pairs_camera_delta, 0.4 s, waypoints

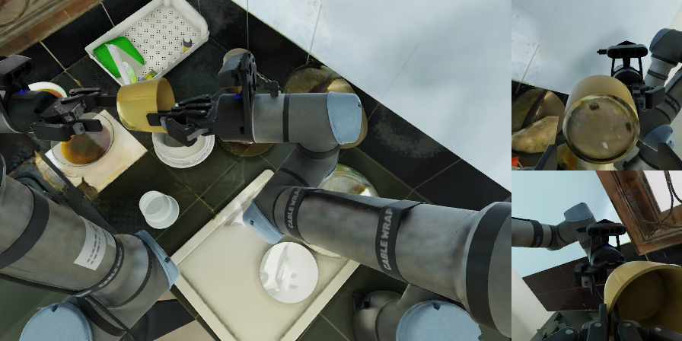R -167 -88 503, -99 -3 17, 15 -62 77, 7. L -261 -105 545, 100 1 -2, -3 64 -76, 88. Camera 759, 1 -38 -93

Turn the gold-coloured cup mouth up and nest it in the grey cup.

R: position x=-1 y=-8 z=+23 rotation rx=+7.1 ry=+17.3 rz=-19.1 grip=-7 | L: position x=-21 y=+96 z=+57 rotation rx=+15.9 ry=-21.7 rz=+22.5
